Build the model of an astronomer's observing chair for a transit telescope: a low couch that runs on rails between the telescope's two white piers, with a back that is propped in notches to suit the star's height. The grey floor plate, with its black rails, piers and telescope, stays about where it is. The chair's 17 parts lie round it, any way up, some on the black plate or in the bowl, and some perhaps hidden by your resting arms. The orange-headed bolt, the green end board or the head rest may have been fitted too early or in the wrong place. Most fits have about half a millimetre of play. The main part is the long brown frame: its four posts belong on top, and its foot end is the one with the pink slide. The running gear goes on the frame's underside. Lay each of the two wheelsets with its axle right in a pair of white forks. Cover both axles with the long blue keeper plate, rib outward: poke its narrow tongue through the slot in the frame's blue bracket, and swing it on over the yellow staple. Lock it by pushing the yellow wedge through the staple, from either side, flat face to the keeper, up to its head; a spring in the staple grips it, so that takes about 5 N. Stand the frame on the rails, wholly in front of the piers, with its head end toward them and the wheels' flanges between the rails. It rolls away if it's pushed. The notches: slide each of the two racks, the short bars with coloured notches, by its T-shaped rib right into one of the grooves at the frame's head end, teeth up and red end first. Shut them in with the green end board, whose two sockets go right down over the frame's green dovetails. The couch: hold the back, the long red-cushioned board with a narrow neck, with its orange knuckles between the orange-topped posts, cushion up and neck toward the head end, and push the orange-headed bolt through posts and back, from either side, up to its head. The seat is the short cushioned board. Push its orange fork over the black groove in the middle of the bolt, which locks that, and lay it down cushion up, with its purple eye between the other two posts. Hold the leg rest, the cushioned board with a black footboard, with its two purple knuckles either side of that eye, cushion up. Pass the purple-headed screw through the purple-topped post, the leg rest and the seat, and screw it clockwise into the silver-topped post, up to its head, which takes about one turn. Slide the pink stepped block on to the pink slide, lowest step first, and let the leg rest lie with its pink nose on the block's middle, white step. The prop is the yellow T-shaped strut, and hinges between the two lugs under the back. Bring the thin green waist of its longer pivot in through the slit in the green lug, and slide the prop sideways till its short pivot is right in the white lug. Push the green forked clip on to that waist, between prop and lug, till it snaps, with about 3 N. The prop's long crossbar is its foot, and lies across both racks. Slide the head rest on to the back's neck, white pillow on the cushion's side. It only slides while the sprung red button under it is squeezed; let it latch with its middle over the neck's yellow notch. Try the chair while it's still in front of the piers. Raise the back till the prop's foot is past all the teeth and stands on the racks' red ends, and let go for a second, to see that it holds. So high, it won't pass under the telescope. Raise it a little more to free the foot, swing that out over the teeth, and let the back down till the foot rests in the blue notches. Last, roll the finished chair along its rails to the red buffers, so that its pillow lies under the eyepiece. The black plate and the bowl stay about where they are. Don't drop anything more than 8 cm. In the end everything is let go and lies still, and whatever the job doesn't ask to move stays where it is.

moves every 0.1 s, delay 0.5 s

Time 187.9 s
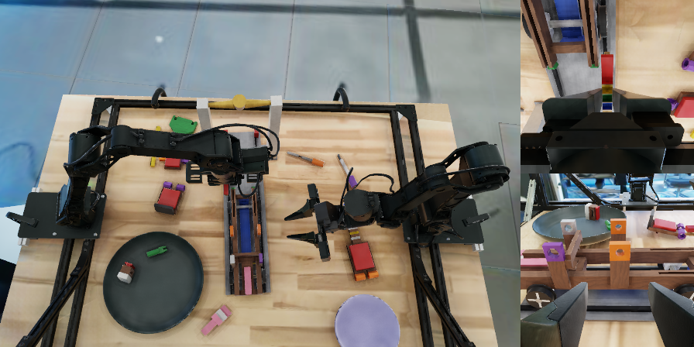C567 R522734313404527489490504599042 L484739350501597523400501498011

R498502500501501501500 L502502505
R497502501 L502502505
R498501500 L502502504
R498502500501501500500 L502502504
R498502500 L502502504500499499490
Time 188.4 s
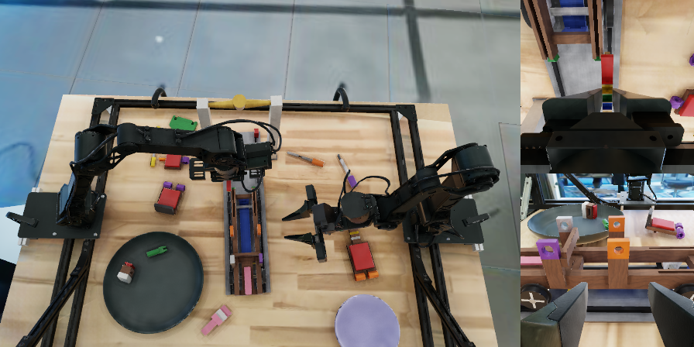C567 R521735313404527491492502600042 L485740353500597523400500496011

R498501500 L502501505
R498502501 L502502504
R498502500501501500500 L502501504500499500490
R498502500 L502501504
R498502500 L502501505
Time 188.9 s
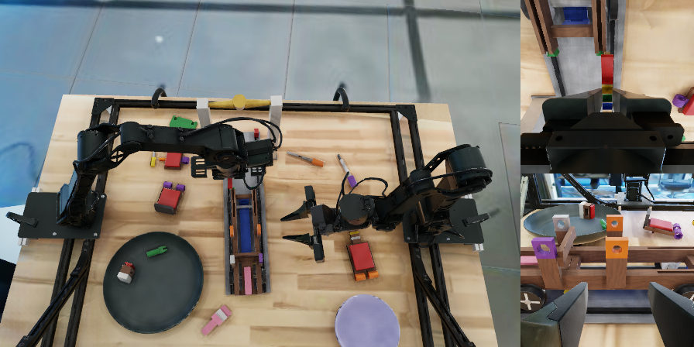C567 R520736314404526493493501600042 L486741355500597524400501495011

L501501504
L501500502
hold
hold
hold
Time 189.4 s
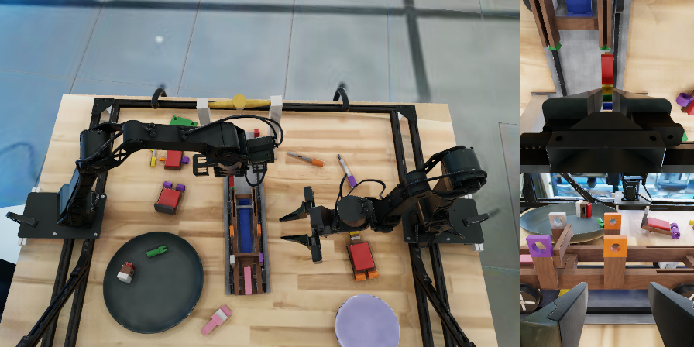C567 R519737314404526495494500600042 L487742357500597524400501494011

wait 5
R492502499
R484504499
R482506499
R483506499
R490503499
R491503500
R490504500
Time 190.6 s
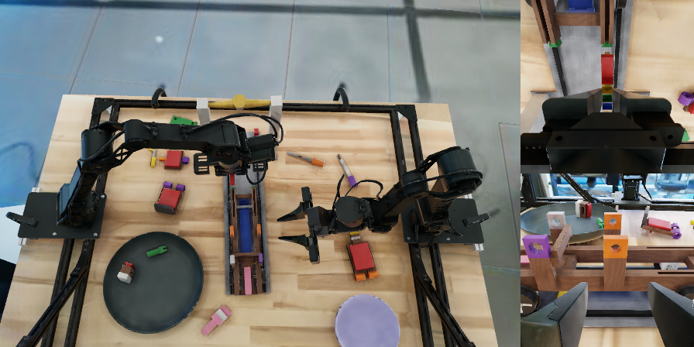C567 R516738314404526494494500600042 L487742358500597524400501494011

R489503499
R494503499
R496503499
R495502499
R495501500
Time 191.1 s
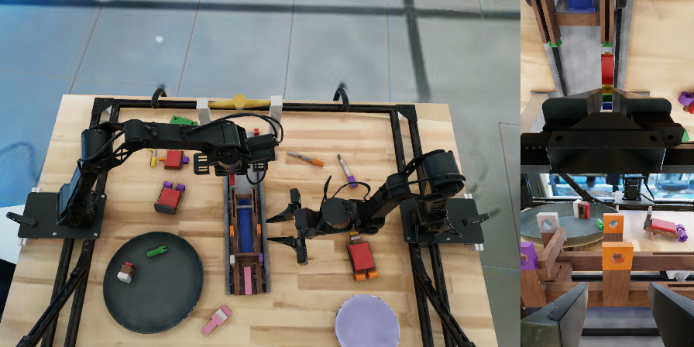C567 R509740314404526495494500600042 L487742358500597524400501494011

R495501500
R495502500
R496502500
R496502500
R498501500500500500460
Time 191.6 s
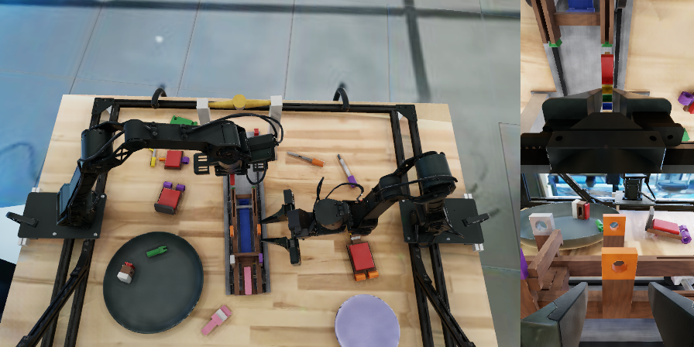C567 R506741313404526495494500600042 L487742358500597524400501494011

R500501501501500500460
R501501500501500500472
R501501500500500499479
R500501501500500499479
R500501500500500500479
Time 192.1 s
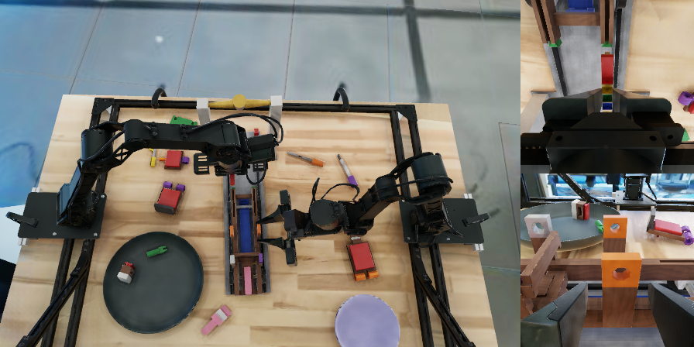C567 R504741313404526494494500600028 L487742358500597524400501494011

hold
hold
hold
hold
hold
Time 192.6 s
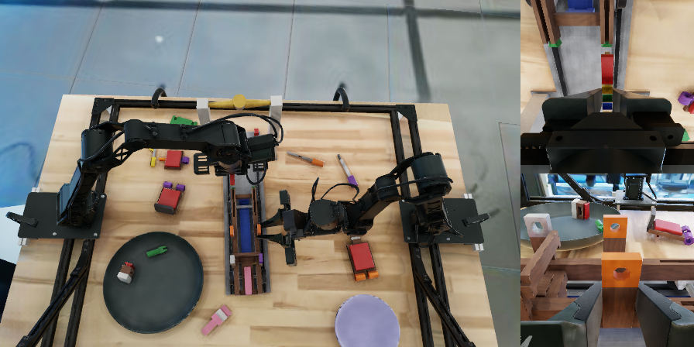C567 R504741313404526494494500600022 L487742358500597524400501494011

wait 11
L500501498500499500506
L500502497
L501501495500500501500
L500501496
hold
hold
L500500499
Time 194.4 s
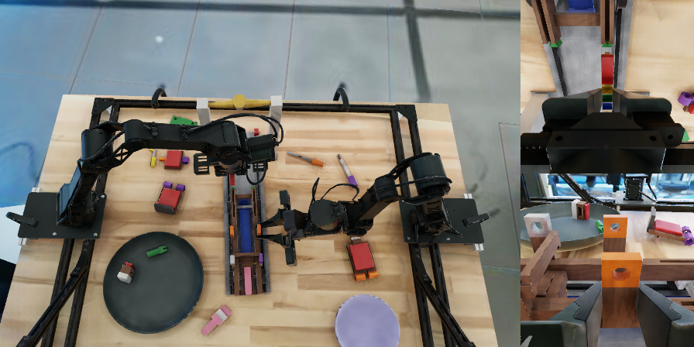C567 R504741313404526494494500600022 L487742357500597524400501494012

L500500496
L500499496
L501499497
hold
hold
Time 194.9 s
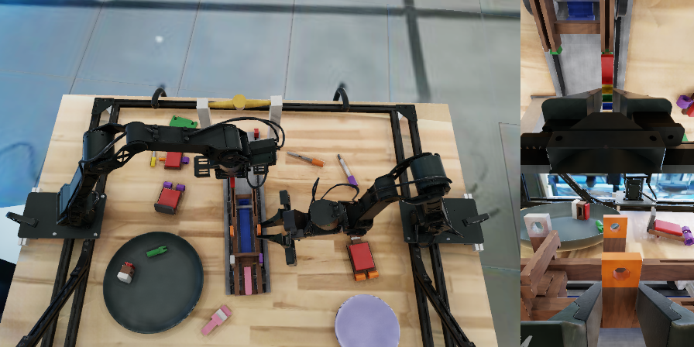C567 R504741313404526494494500600022 L487743356498597524400500494012

L500501499
hold
L500502500
hold
L500500498
